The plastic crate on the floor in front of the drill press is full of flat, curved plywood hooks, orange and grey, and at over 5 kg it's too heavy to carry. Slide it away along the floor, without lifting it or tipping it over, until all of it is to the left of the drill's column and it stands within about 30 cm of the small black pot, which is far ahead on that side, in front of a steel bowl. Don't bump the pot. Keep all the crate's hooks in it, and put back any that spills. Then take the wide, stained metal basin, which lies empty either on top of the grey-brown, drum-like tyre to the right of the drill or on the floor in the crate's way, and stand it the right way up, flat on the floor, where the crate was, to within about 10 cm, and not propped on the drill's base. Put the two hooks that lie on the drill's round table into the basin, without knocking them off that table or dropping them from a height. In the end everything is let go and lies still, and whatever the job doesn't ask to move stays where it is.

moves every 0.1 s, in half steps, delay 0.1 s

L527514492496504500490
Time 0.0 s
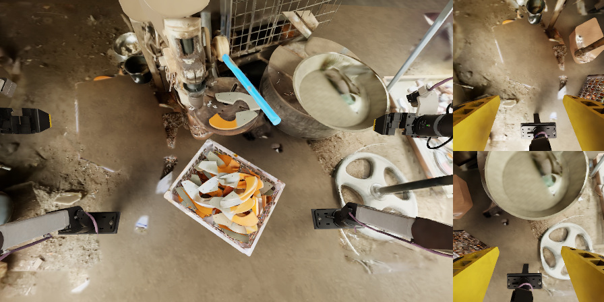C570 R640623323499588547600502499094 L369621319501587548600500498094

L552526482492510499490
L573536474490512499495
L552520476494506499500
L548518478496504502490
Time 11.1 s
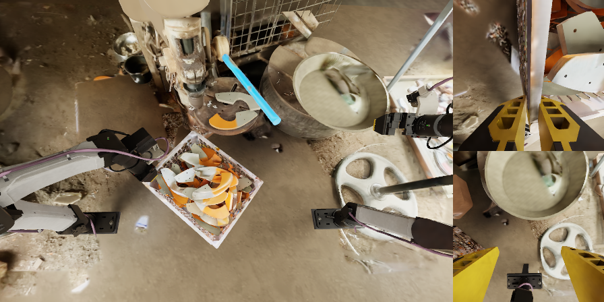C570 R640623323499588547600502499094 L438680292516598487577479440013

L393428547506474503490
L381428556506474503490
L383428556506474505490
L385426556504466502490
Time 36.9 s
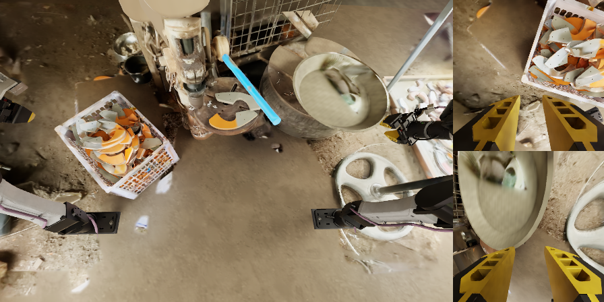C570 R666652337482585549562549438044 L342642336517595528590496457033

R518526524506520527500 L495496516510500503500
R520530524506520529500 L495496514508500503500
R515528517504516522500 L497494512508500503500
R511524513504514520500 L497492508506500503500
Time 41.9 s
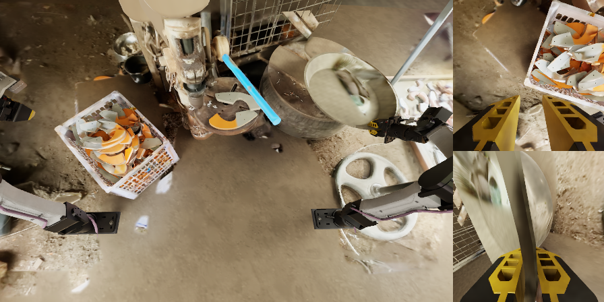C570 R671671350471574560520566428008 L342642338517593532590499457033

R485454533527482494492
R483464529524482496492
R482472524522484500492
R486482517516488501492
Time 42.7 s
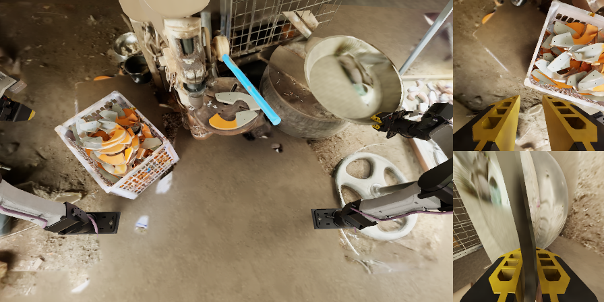C570 R669664355468566568527575439008 L342642338517593532590499457033

R500506496
R500506496
R476516480494494501492
R451524466492486503492
R428534450490478503492
R432536454490478505492
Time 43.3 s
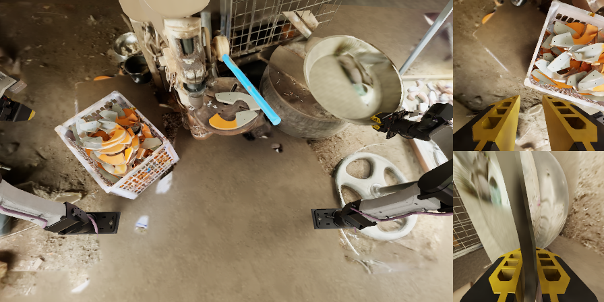C570 R667664354468566567529575440008 L342642338517593532590499457033

R422540449487474507492
R417538442487472509492
R410538432485470509492
R421532441485476511492
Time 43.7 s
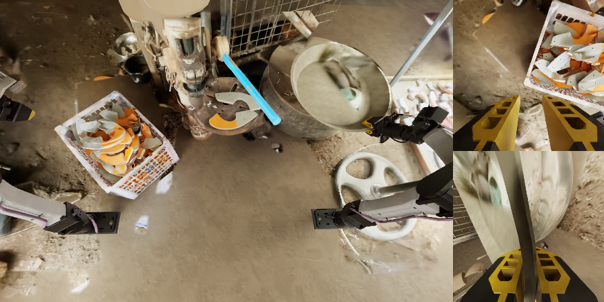C570 R658666348461568562536573443008 L342642338517593532590499457033

R417530440487474511492
R413530436485472513492
R404532425483468515492
R418530433483472515492
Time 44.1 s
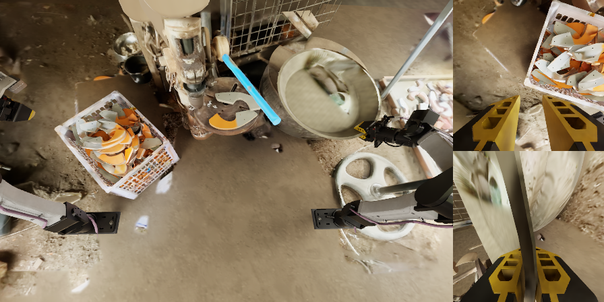C570 R649667343456569557544572447008 L342642338517593532590499457033

R412530428482470517492
R408528424480470518492
R399526415478468518492
R411526422478472518492
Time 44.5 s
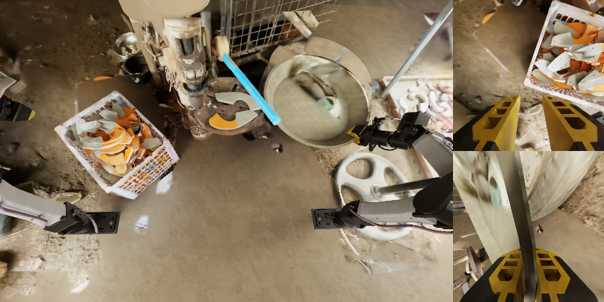C570 R639667338449570550552571453008 L342642338517593532590499457033

R409526420476472520492
R407528416474470520492
R400528409472468520492
R415528414472474520492
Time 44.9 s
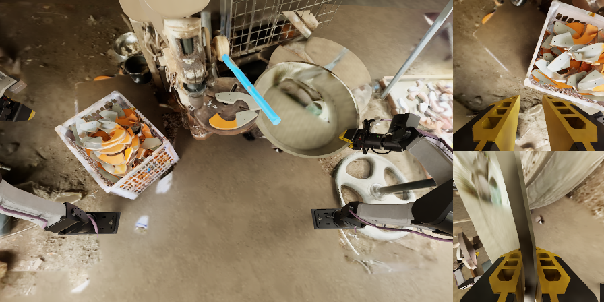C570 R630667333444570544558571460008 L342642338517593532590499457033

R414528410472472518492
R414530410470472517492
R404532403471468515492
R420532411469474515492
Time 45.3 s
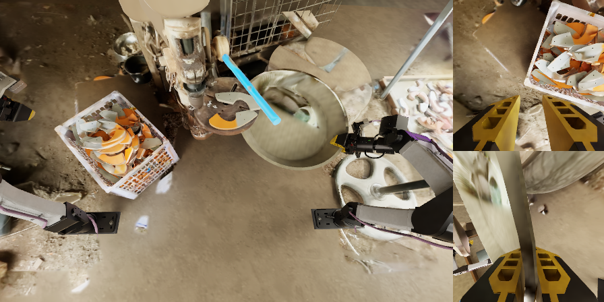C570 R618667326438571534564571470008 L342642338517593532590499457033

R422536409469474513492
R424538409467474513492
R416540406467472511492
R431538416469476509492
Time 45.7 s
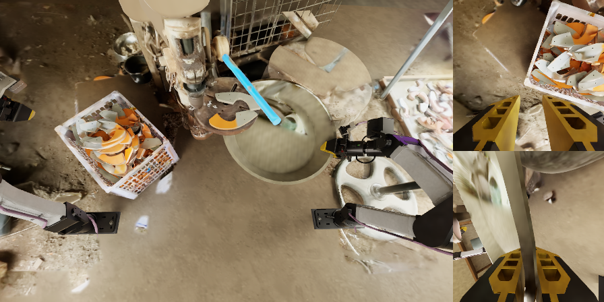C570 R607669319434571524568571480008 L342642338517593532590499457033

R433542418469478507492
R435546420471478506492
R427552419472476504492
R442548425472480502492
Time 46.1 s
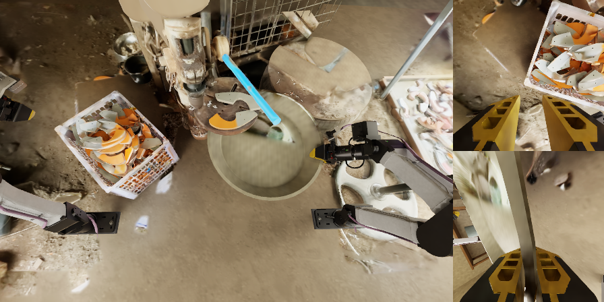C570 R595671312430570514570571490008 L342642338517593532590499457033

R448556427472482500492
R450562433474484498492
R442568435476482496492
R457562442478484494492
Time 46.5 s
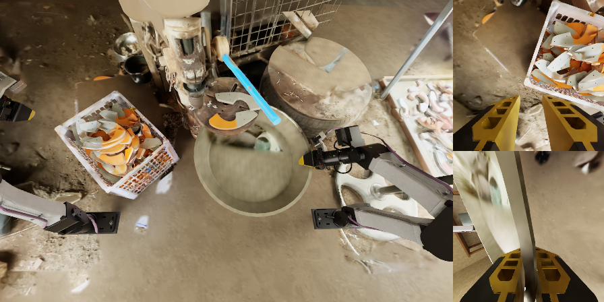C570 R584674305428569504569572499008 L342642338517593532590499457033

R461572444479486492492
R463586447479488488492
R454598448479488486492
R470588453481490484492
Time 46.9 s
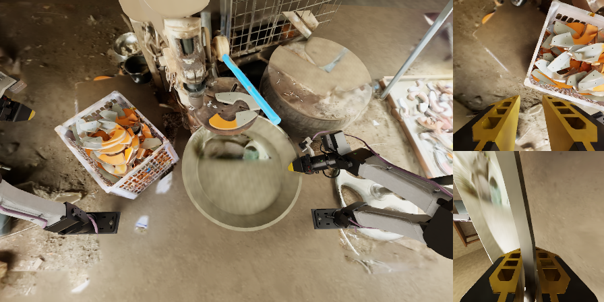C570 R574679300427568495567574508008 L342642338517593532590499457033

R477592460483492484492
R479598466487494483492
R471610467491494483492
R483598468491496483492
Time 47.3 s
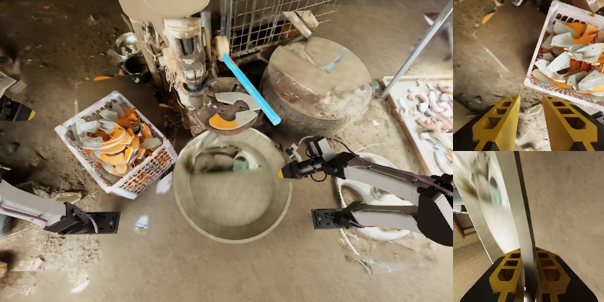C570 R567685295427567488566574512008 L342642338517593532590499457033

R489602467491496483492
R490606475493498483492
R486618479497498486492
R498604478497500484492
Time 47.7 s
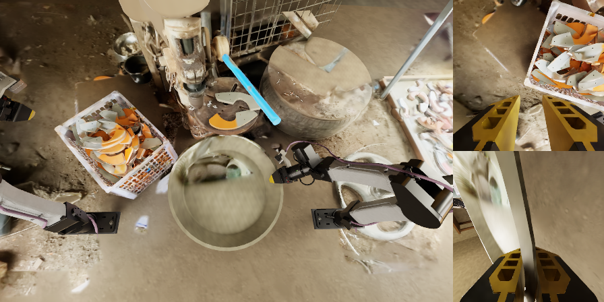C570 R560695291428568482566574515008 L342642338517593532590499457033

R510608479497502484492
R516612483497504484492
R515626487497504486492
R522608482497506484492
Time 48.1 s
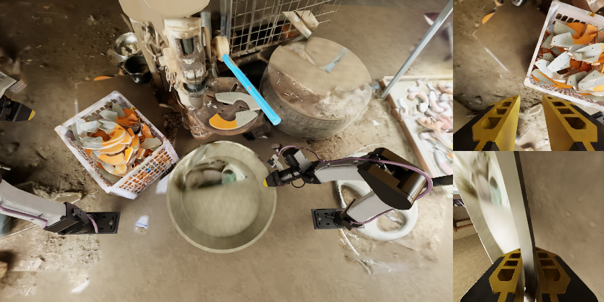C570 R556708290429568480566574517008 L342642338517593532590499457033

R526604482497504484492
R525600484499504486492
R540608483500506478492
R558610479497510468492
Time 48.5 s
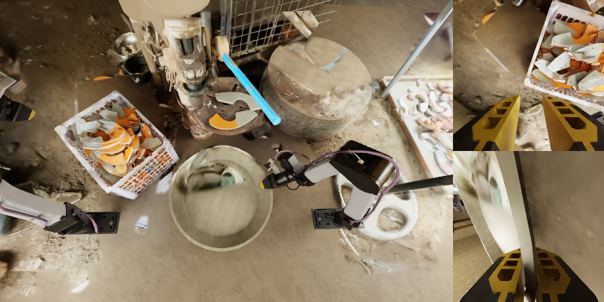C570 R556718289430569480567573517008 L342642338517593532590499457033

R570600478498512458492
R576592479498512452492
R570578476498510458536
R571574474494512459536
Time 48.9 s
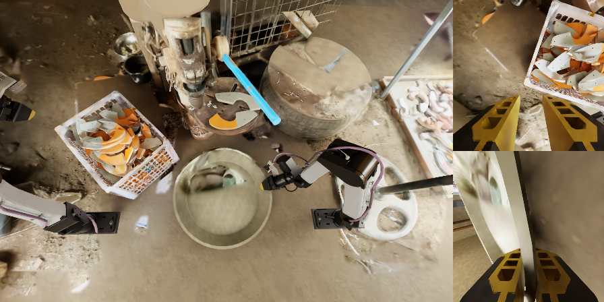C570 R557726289433572482570569518013 L342642338517593532590499457033

R577576467490512457525
R594590456485514446500
R603596451483514442500
R603596451483514442500
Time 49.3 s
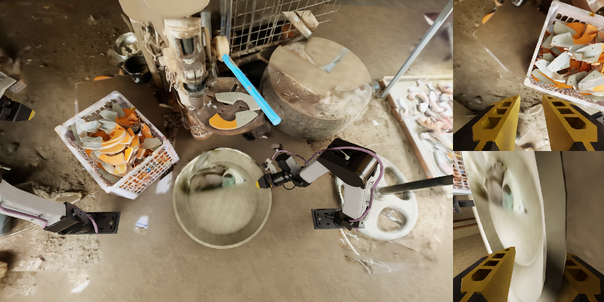C570 R553723292428568484565573521043 L342642338517593532590499457033

R626562457481512442500
R643520470485512446500
R627478495491508461500
R597450517500502476500
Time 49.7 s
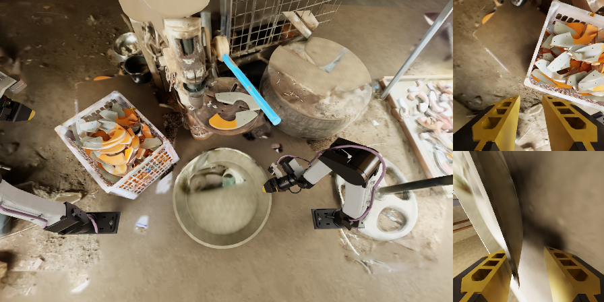C570 R563727286436573478572568513043 L342642338517593532590499457033

R557446517505494492500
R533448509502490502500
R526476496498492496500
R527500492497496488500
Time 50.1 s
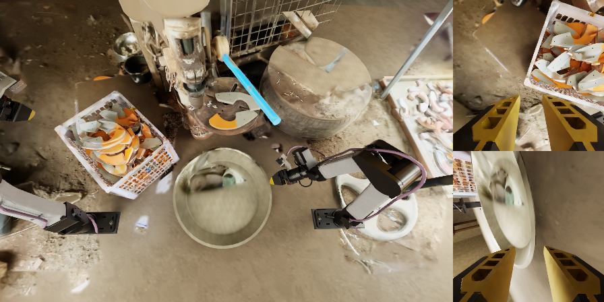C570 R567712294428568484565574518043 L342642338517593532590499457033

R533520487496500480500
R535526487494502475500
R535528491494504475500
R535528491496504474500
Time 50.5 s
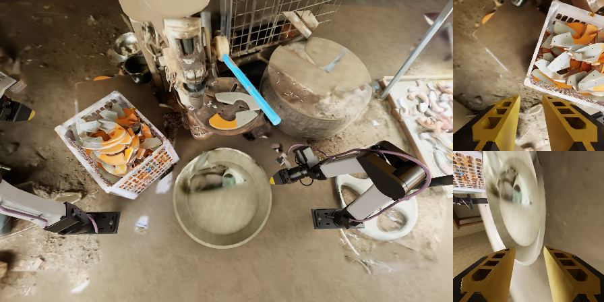C570 R567709293426565481562576520043 L342642338517593532590499457033

R533526495496506476500
R528524498498506478500
R524520500500504482500
R518518502501504486500
